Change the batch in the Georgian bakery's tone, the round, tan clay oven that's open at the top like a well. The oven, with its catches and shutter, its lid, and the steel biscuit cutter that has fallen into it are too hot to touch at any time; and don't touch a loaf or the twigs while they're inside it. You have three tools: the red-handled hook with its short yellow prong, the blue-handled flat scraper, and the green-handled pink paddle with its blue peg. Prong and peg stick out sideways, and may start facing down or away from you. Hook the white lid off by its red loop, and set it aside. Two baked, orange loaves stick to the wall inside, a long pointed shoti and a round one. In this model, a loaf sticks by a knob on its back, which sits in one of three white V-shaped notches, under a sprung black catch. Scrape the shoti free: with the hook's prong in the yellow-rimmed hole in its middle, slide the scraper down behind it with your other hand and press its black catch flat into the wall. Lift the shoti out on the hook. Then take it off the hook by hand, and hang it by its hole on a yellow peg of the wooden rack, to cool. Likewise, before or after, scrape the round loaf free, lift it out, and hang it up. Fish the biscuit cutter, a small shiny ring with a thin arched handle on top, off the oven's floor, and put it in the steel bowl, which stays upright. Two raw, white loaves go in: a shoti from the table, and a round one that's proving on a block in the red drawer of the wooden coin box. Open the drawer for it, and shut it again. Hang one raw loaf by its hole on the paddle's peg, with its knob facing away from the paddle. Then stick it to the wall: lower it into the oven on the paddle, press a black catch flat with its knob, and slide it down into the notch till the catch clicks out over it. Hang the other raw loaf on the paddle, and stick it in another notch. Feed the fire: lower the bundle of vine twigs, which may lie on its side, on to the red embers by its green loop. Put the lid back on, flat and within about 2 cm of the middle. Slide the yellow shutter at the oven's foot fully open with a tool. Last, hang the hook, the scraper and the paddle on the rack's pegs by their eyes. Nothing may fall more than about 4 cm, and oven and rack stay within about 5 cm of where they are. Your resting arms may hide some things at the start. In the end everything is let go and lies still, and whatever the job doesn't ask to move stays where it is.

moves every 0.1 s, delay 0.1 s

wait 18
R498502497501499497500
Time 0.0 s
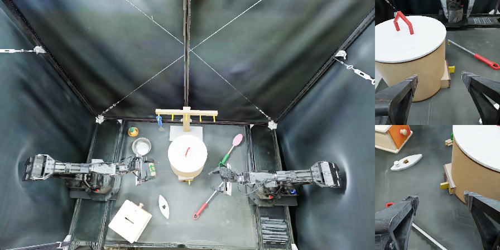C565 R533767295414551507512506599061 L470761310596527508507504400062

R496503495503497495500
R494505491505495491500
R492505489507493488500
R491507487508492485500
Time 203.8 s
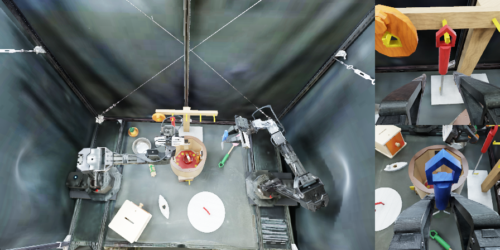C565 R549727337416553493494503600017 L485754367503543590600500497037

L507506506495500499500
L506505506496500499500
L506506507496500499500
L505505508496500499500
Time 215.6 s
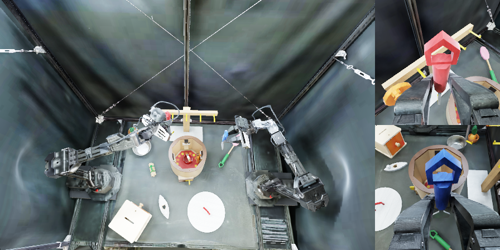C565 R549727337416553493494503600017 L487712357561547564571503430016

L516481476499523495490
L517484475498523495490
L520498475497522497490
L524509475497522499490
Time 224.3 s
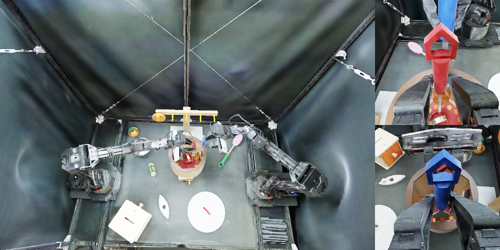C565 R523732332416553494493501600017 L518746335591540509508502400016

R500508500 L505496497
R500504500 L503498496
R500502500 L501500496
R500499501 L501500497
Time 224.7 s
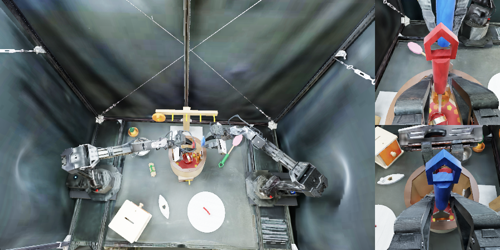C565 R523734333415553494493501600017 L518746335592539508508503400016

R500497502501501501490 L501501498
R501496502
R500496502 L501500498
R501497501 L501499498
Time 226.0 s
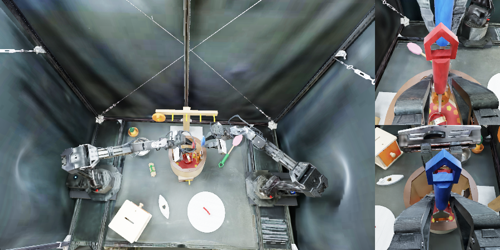C565 R523733333415552495494500600017 L518746335592539508508502400016

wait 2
R500502500499498500490
R500504500498496501490
R499504501498494501490
R499503502498494502490
R498502501498494502490
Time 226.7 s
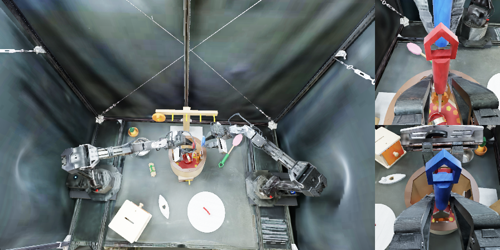C565 R523734333415551489488501599017 L518746334592539508508502400016

R498502501498494502490
R498503500497493502490
R499502501498493502490
R499502501498494502490
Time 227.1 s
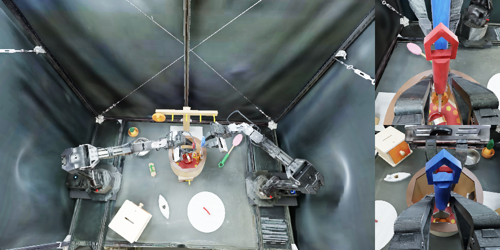C565 R523736333415549482480502598017 L518746334592539508508502400016

R499502501498494502490
R498501500498496501490
R498499500
R498498500
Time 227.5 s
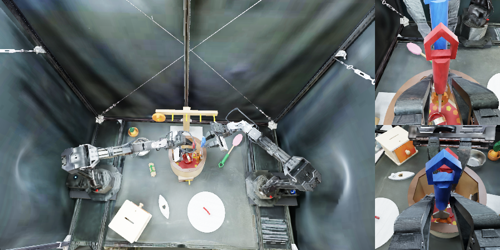C565 R523737333415548477476504597017 L518746334592539508508502400016

R498499499
R498500499
hold
R498499500
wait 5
R499499499
hold
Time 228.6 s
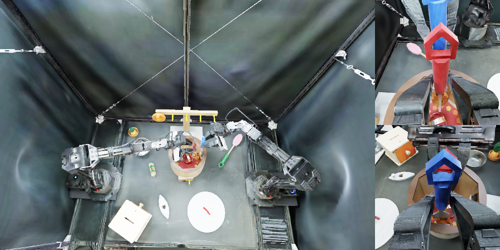C565 R523737333415548477476504597017 L518746334592539508508502400016

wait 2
L494501499
L488500498499500500490
L486502497
L486501499
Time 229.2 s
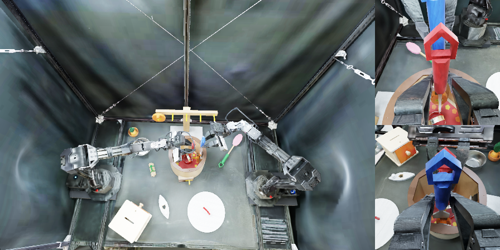C565 R523737333415547477476504597017 L516747333592539507507502400016

R501498498501500499490 L486501500
R502497497502500499490 L487501501
R502495497503500499490 L487502501
R502494498503500499490 L487502502500500501490
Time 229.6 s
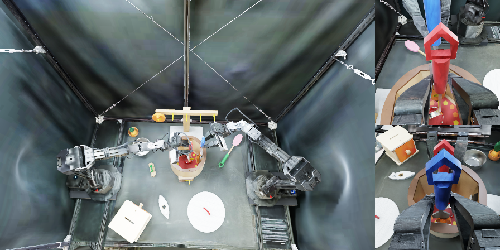C565 R523737332416549477475503597017 L513747332592539506506502400016

R501494498 L489502502
R500496499 L492501503
R500497499 L495502503
R500500500 L497502504
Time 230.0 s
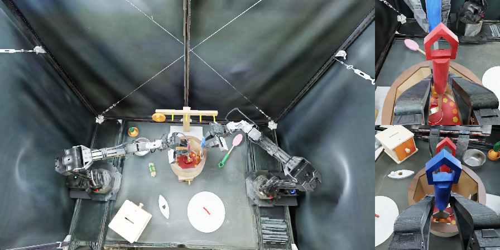C565 R523736332416549477475502597017 L512747332592540506506502400016

R500503501499500500490 L499501506
R500503501 L499501506
R500503501 L499501505
L499501505
L499500505
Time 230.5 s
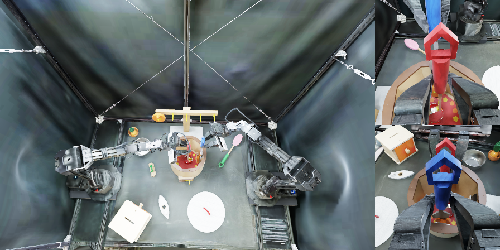C565 R523737333416549477475502597017 L512747332591540506506502400016

L499500505
L499500504
L499500505
L499500503
L499501502
hold
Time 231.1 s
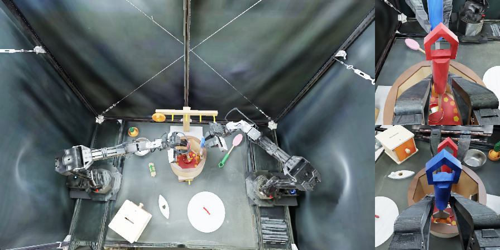C565 R523737333416549477475503597017 L511747333591540506506501400016

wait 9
L499503501500499499490
L497505502500499497490
L498509500500500496490
L499511499499501496490
L499511500498501496490
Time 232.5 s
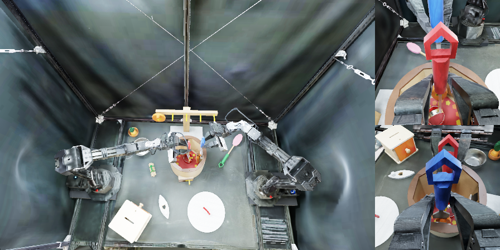C565 R523737333416549477475503597017 L512747333594534506505504400016

L499510500498500496490
L498509501
L498507501
L499501499
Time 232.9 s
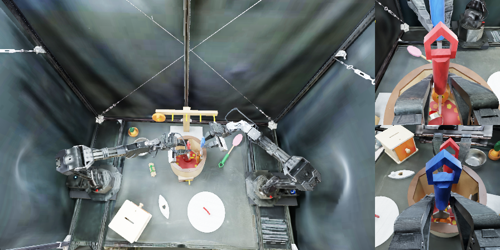C565 R523737333416549477475503597017 L512748334595531507506503400016

L500496498500501499490
L500496497
L500496498
L500496497
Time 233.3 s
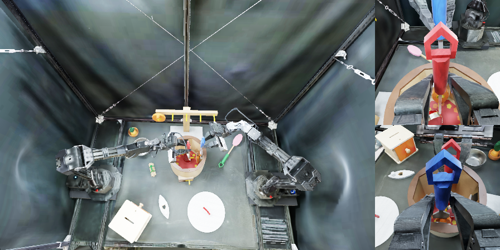C565 R523737333416549477475503597017 L512748334595531507506503400016

L500496497
L500496497
L500496497
L500496497
L500496497
L500496497
L500497498
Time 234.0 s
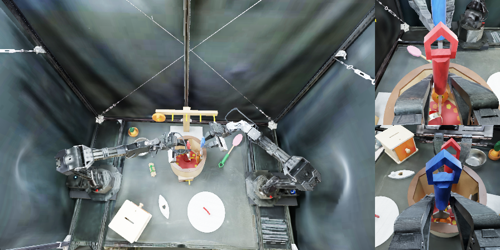C565 R523737333416549477475503597017 L512748334595531506506502400016

L500498498
L500498498
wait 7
L499501500499500499490
L499504498
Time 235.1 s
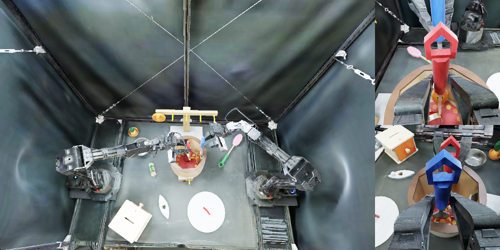C565 R523737333416549477475503597017 L512747334595530506506502400016

L500506496
L501505494499501499490
L502505493
L502507493
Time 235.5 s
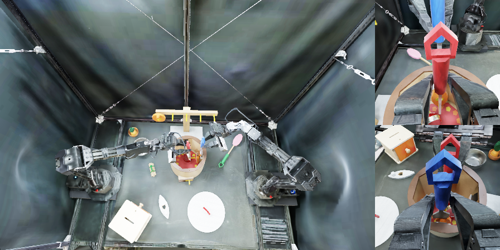C565 R523737333416549477475503597017 L512747333596528506506502400016

L501506494
L500504499
L500500501500500500490
L500500502
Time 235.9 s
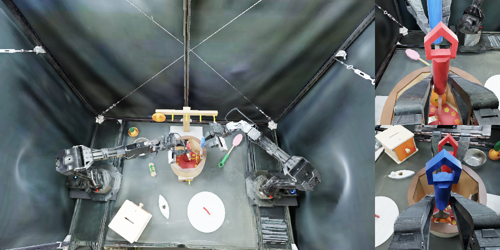C565 R523737333416549477475503597017 L512747333596528505505502400016

hold
hold
hold
hold
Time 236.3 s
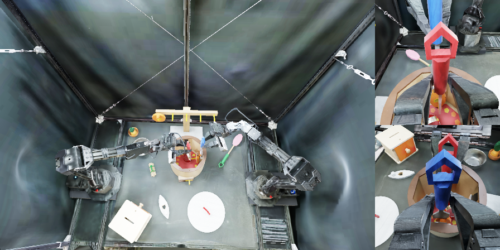C565 R523737333416549477475503597017 L512747333596527506505501400016

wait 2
L504499500
L508497501
L510497502
L510498501
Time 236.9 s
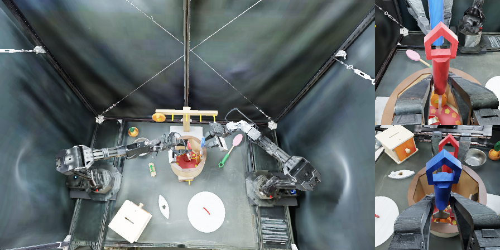C565 R523737333416549477475503597017 L513746333596527506506502400016

L509499500
L509498499
L510498498
L509498498500500499490
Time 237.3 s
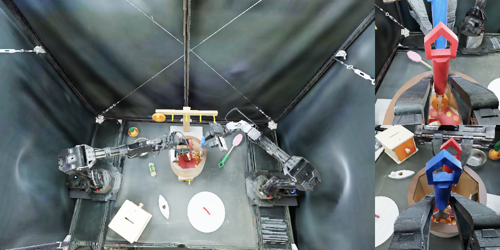C565 R523737333416549477475503597017 L515746334596527506506502400016

L509498498
L509498498
L510498498
L510498498
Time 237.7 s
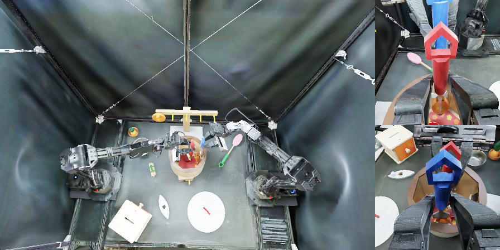C565 R523737333416549477475503597017 L518746334596527507507502400016

L507499498
L505498497
L502500498
L500503498
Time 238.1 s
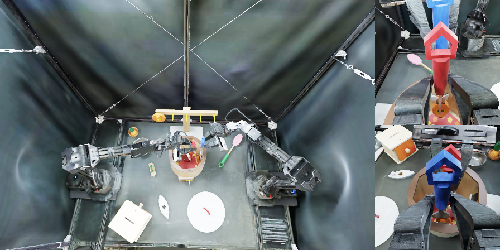C565 R523737333416549477475503597017 L519745335596527507507502400016

L500503497
L499504498
L499504498
L500503498
